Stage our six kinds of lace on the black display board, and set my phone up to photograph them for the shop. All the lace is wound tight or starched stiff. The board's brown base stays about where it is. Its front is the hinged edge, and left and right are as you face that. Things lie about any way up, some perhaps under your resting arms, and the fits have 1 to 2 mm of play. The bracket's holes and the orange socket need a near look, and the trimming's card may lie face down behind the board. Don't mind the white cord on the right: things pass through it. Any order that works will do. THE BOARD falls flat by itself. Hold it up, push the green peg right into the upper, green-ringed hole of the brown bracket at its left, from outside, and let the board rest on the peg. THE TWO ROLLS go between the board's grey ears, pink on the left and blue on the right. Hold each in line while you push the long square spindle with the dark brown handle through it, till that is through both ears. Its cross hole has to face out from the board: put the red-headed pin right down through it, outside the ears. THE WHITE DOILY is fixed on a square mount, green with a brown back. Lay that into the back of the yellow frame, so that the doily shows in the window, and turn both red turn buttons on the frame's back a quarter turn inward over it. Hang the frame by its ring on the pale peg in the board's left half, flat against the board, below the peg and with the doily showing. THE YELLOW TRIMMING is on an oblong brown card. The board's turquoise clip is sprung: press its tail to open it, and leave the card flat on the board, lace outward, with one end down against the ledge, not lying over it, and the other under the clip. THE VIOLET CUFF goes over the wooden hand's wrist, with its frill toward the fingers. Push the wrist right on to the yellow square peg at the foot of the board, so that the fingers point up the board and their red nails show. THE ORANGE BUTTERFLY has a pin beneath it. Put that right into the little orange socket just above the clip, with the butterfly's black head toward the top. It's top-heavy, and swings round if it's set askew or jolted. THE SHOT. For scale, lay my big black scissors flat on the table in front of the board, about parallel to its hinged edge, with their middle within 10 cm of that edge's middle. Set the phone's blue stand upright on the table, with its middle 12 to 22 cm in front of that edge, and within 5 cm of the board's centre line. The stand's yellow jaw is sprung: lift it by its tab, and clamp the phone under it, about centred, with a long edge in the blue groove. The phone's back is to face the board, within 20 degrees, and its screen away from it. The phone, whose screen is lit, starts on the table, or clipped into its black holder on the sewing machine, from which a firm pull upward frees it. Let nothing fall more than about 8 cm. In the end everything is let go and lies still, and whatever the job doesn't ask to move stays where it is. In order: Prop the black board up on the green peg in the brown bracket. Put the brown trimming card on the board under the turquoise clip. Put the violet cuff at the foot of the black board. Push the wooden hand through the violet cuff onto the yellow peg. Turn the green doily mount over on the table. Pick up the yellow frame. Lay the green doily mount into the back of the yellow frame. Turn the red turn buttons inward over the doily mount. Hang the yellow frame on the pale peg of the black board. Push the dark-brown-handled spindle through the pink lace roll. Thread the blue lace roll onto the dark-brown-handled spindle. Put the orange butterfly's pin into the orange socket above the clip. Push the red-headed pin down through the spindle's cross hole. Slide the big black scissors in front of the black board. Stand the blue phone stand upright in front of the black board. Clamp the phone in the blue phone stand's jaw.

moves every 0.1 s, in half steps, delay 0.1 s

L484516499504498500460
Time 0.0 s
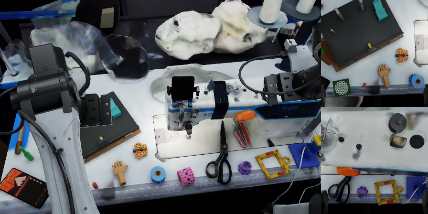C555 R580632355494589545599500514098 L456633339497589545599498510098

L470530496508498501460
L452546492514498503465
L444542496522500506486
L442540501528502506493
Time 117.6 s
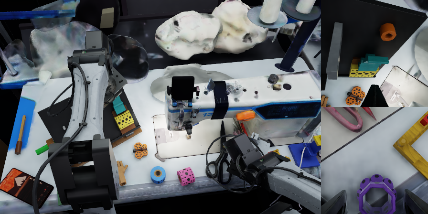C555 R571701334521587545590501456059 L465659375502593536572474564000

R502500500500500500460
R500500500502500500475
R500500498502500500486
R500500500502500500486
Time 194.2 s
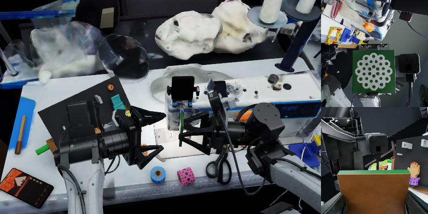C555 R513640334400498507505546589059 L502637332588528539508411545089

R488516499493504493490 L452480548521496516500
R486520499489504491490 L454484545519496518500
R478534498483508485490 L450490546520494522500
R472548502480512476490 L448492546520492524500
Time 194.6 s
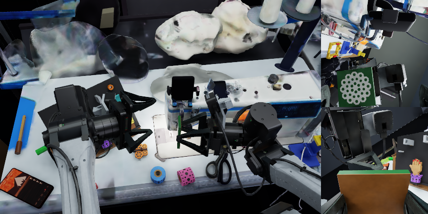C555 R511641333400501506506549587059 L496633340585530544514408536089

R474550502480514476490 L450492544518492522500
R474554504480514470490 L448492550518492522500
R475560506481516466490 L446492554520492524500
R477556506483514467490 L448492550518492522500
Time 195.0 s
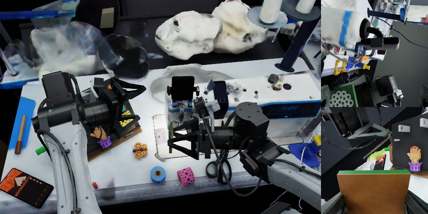C555 R506646332401512508513557581059 L488630349579534551523406527089

R479564506485512463490 L446490554520490524500
R479570506485510459490 L441488558524490526500
R482564503487508461490 L445488556522492524500
R484562501489506459490 L441488562524490526500
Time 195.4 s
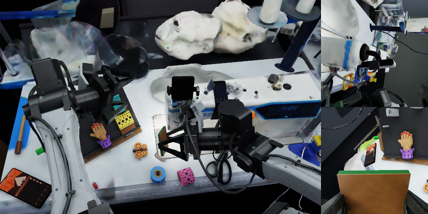C555 R502653333405528510526560576059 L481628357573537558532407519089

R486562499491506457490 L439486563526490526500
R486556497493504459490 L441486558524490524500
R486562495494500455490 L444486554522492524500
R486568495494498449490 L450488548520492522500
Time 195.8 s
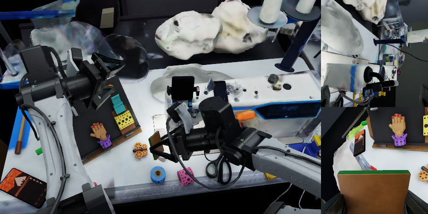C555 R497659333411544509537558573059 L473625366566538565542410511089

R482572495494496445490 L463494533515494515500
R485574491497494442490 L474500520509496511500
R491574489499492440490 L481502509506498506500
R495572490501490440490 L485502507504498504500
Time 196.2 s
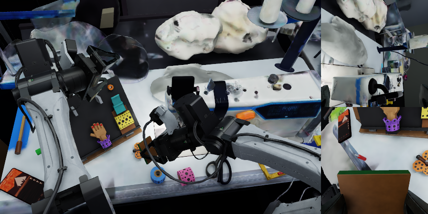C555 R492666333423564505547550573059 L469624371562538569547412507089

R497570488503486440490 L486504505
R501570486503484438490 L488504505
R503568486503482438490 L490504505
R507566487503482438490 L494504504
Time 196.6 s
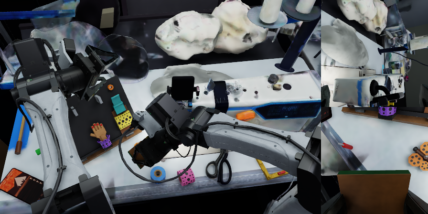C555 R486673332441581501553537576059 L468624371561539569548413506089

R511564485505480440490 L496502502
R513562483505478438490
R516562481505474438490
R515560483505474438490
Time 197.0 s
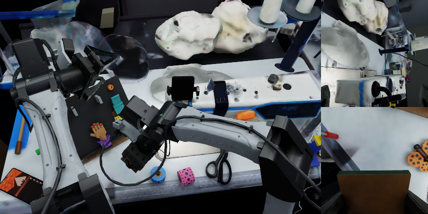C555 R481680332462593499552522582059 L467624371560539570549413506089

R519568483505472438490
R523572484505470438490
R529576484504474446490
R535574485503480456490
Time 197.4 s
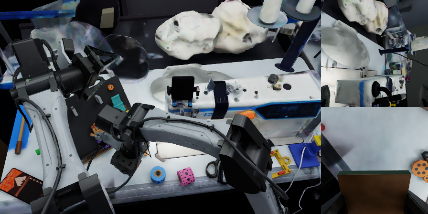C555 R476689332483599499545508589059 L467624371560539570549413506089

R539554485501486466490
R535538489500490476490
R531528490499494482490
R527530490499494484490
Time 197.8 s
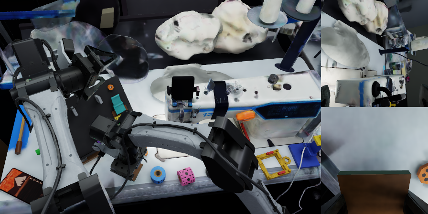C555 R478695331493600500541503591059 L467625371560539570549413506089

R527538490499494484490
R529544488497494484490
R531548486497496484490
R533544485497496482490
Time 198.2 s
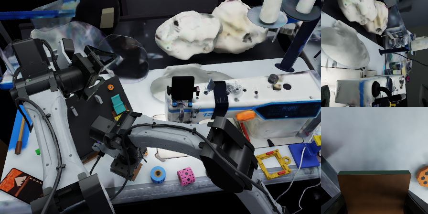C555 R477697331493600501541502591059 L467625371560539570549413506089

R531542484497496484490
R531542486497496484490
R531540484497496484490
R531540484495496484490
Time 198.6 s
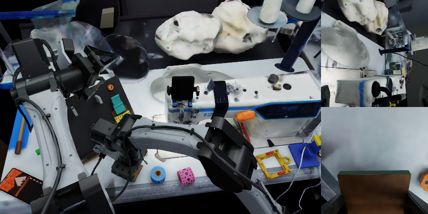C555 R477699331493600501541502591059 L467625371560539570549413506089

R531540484495496484490
R531536484495496482490
R533534485495496482490
R533530485495496482490
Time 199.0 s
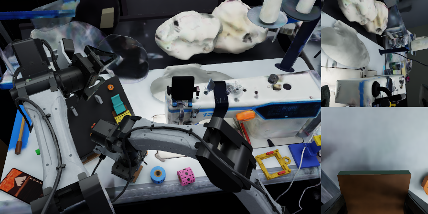C555 R477701332493600501541502591059 L467625371560539570549413506089

R531526484497496484490
R531524484497496484490
R531524484497496484490
R529522486497496486490
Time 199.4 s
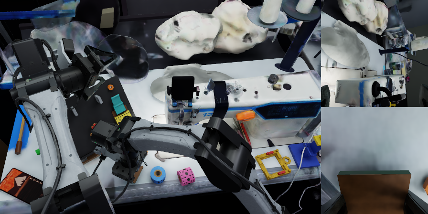C555 R478702331494600501540501591059 L467625371560539570549413506089

R525518488497496488490
R519510493497498492490
R508502497
hold
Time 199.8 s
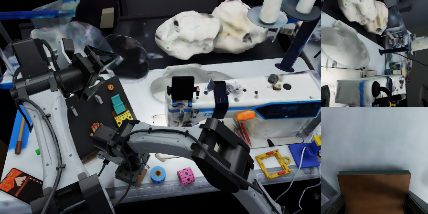C555 R481704330500600500539500592059 L467625371560539570549413506089

hold
hold
hold
R498498500500500500532
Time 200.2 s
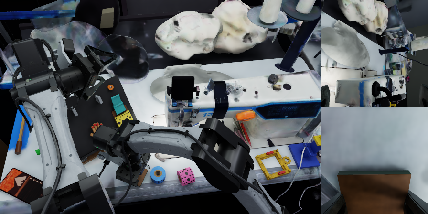C555 R481704330501600499539501592059 L467625371560539570549413506090

R498498500500500500532
R498498500500500502523
hold
R496498502
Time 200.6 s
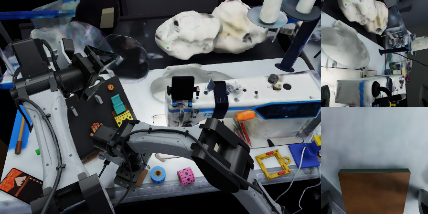C555 R482704329501600499539501592090 L467625371560539570549413506090

R496498502
R496498502
hold
hold
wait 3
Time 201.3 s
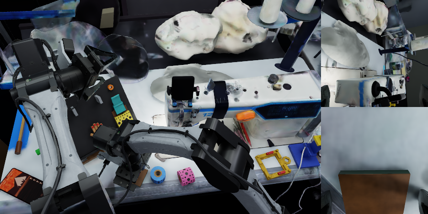C555 R481704330500600499539500592090 L467624371560538570549413506090

hold
R502490500
R502480500
R502468500
R502456500
R516430499504502504500
R530410496505504508500
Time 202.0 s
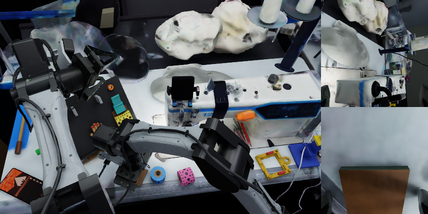C555 R482703329502600499539501592090 L467624371560538570549413506090

R558408497507506511508
R577418496507506513508
R586438499507508513505
R558462505507506511500
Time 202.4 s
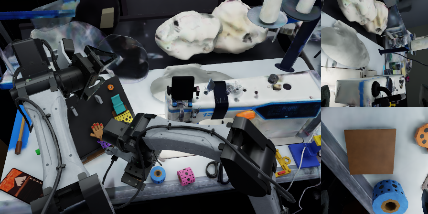C555 R491692327497600501540500592097 L467624371560538570549413506090

R552470504509506511500
R558472503511506513500
R576470500513508513500
R558466505513506513500
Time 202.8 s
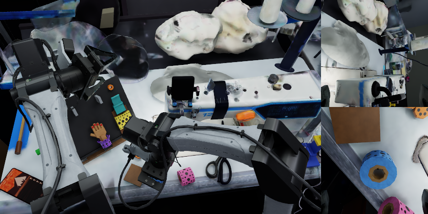C555 R502689326495600502543500590097 L467624371560538570549413506090

R553466514515508513500
R557474515515508511500
R577478510513510509500
R561478511513508507500
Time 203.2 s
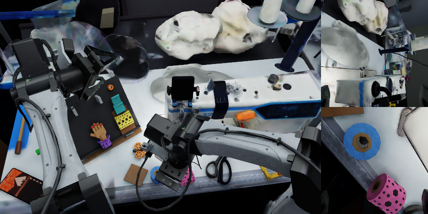C555 R513686326490599507547498588097 L467624371560538570549413506090

R561476515513510507500
R565482517514510505500
R583484517514514505500
R565484515512512505500
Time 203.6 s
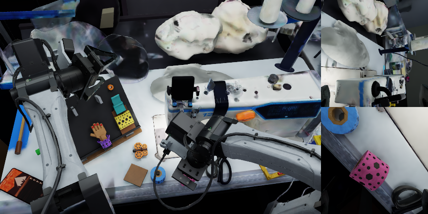C555 R525684327488599512553496585097 L467624371560538570549413506090

R563484517512512503500
R569488520510512501500
R585492521510516501500
R567490517508514501500
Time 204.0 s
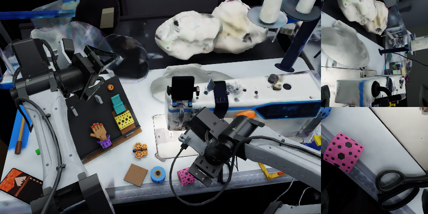C555 R536682330488598518560493580097 L467624371560538570549413506090

R565492513508512501500
R569498512506514500500
R585500511506520500500
R564496507504514500500
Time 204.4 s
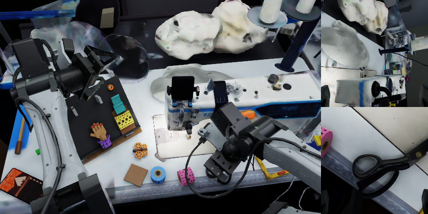C555 R549682333490597522569491572097 L467624371560538570549413506090

R560498501504512502500
R566502497502514502500
R583506493502520504500
R557500494502512504500
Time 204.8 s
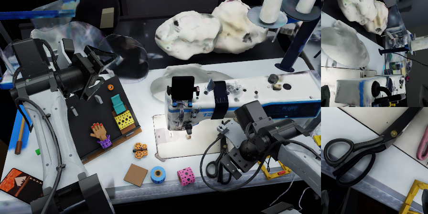C555 R561682334493597525577489563097 L467624371561538570549413506090

R551502490500510506500
R555506486499510508500
R566508483499516508500
R568508479499516510500
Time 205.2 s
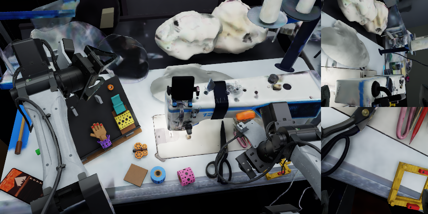C555 R571683334495597525583490554097 L467624371561538570549413506090

R566508479499514510500
R554508482499510512500
R550514480499510512500
R543516483499508512500
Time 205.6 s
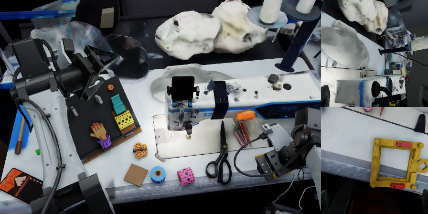C555 R587685330496597525592494539097 L467624371561538570549413506090

R539520483501510512500
R525512492501504510500
R514514501505500508500
R509516509506498506500
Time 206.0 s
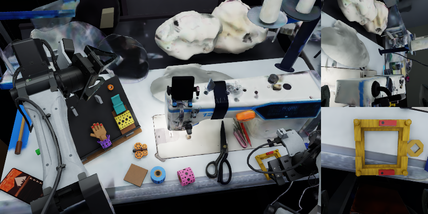C555 R594687326495597523595498530097 L467624371561538570549413506090

R511518511506502506500
R513518511506504504500
R509510511506502504500
R503508510506500502500
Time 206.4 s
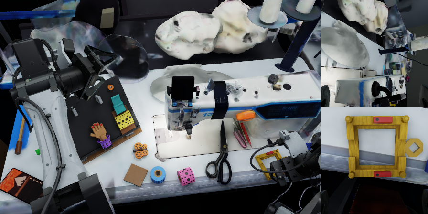C555 R597691327493597523596500530097 L467624371561538570549413506090

R499506510506500502500
R495510508
R496514506504500502500
R496514506
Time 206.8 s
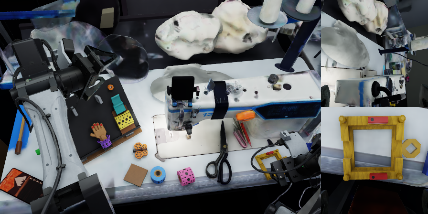C555 R598692327493597524596499529097 L467624371561538570549413506090

R498514506502500502500
R500508506
R498504506
R498500506
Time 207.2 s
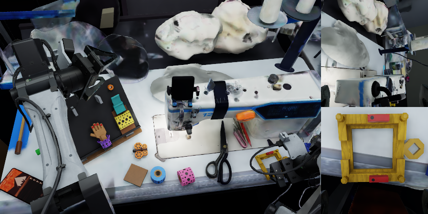C555 R598694327493597523596500529097 L467624371561538570549413506090

R496500504
R496500502
R496500502
R496500502
R496500502
R496500502
R496500502
R498498502
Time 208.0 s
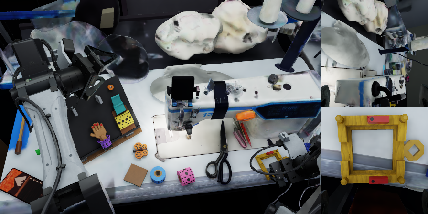C555 R598694328493597524596500529097 L467624371561538570549413506090

hold
hold
hold
R500508504
R497518508
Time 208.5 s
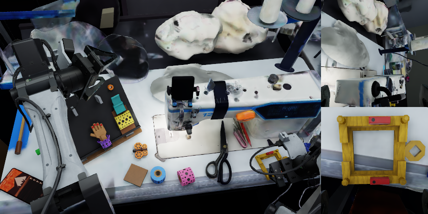C555 R598694328492597524596500529097 L467624371561538570549413506090

R497526510
R497530510
R501522508
R503518508
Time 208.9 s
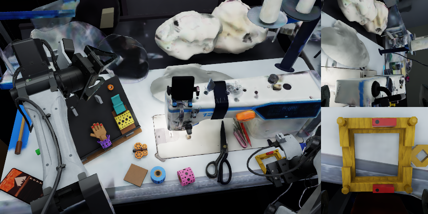C555 R596698329492597524595501530097 L467624371561538570549413506090

R505518508
R503520508
R502522506
R502520506
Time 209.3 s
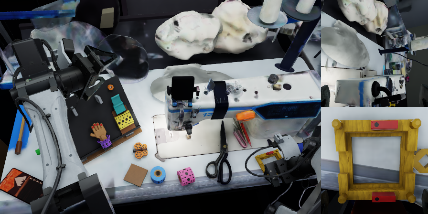C555 R596700330492597525595501530097 L467624371561538570549413506090

R504520506
R504516506
R506512504
R506508502
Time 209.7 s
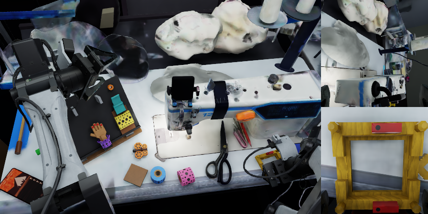C555 R596703331491596525595501530097 L467624371561538570549413506090

R504506498
R504506496
R502506496
R504504496
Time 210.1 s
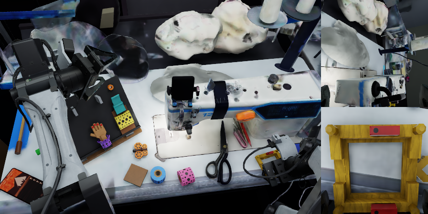C555 R596703331492596526595500530097 L467624371561538570549413506090

R502504496
R504504496
R504504496
R502502498
hold
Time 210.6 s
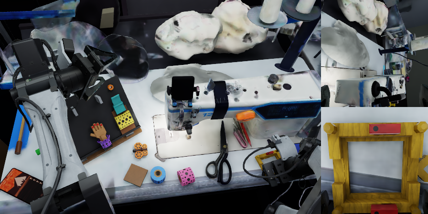C555 R596704331492597525596500529097 L467624371561538570549413506090

hold
hold
hold
R500500500502500500470
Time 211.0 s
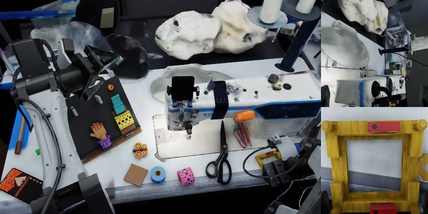C555 R596704331493597524596500529097 L467624371561538570549413506090

R500498500502500500470
R500498500502500500483
R500498500502500500487
R500498500502500500487
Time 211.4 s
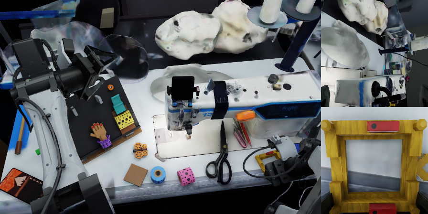C555 R596704331493597524596500529081 L467624371561538570549413506090

R500498500502500500487
hold
hold
hold
hold
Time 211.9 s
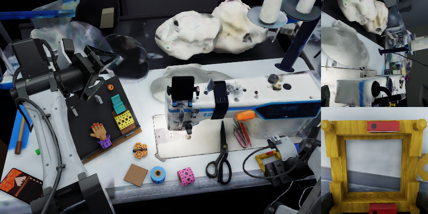C555 R596704331493597525596499529081 L467624371561538570549413506090

R498490502 L507508493494500500509
R498480502 L511514485486500497509
R498466502 L522528470470500496505
R502454504 L532538456458498495500
R490432505504496502490 L534544451452498494500
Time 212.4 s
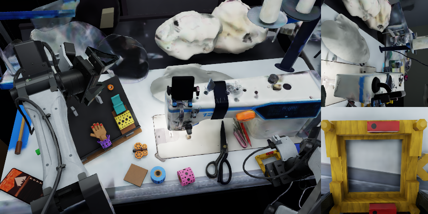C555 R596702330493597525596500529081 L468626370561541568547412511098

R478418504506490502490 L538548447448500496500
R476436500504492504490 L529536458460500497500
R450452496504482506490 L525534462462498497500
R428468492505476510490 L523536464462498497500
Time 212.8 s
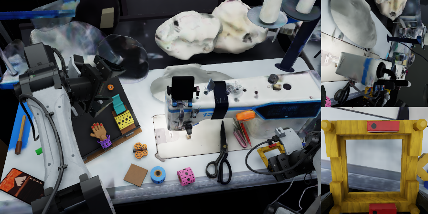C555 R594691331493596529595497532081 L473632363563553557543415531098

R416466493509472511490 L525536462462498497500
R412468495513472511490 L527538460460498497500
R410476493511472511490 L527538458458498497500
R412484493509474513490 L527538460458498497500
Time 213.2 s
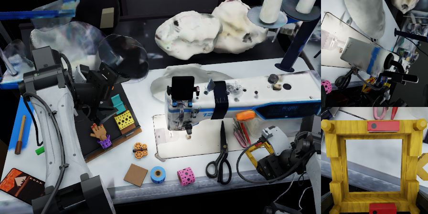C555 R582686331486593533588496548081 L477636358565559548541420544098

R412486491507476513490 L527540458456498497500
R414484493509476513490 L528542456454498496500
R418484495509478511490 L526540456456498497500
R418482497511478511490 L528542452454498496500
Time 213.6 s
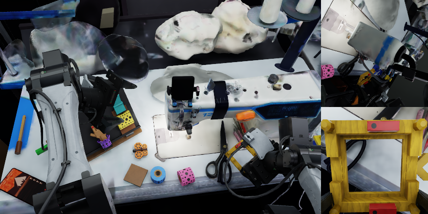C555 R567683329475590535577497564081 L481640353566565538538428557098

R417480503513478511490 L528544450454500494500
R423480508515482509490 L528546450452500494500
R425478512517482507490 L528548448450500494500
R423478514517482507490 L528548446450498496500
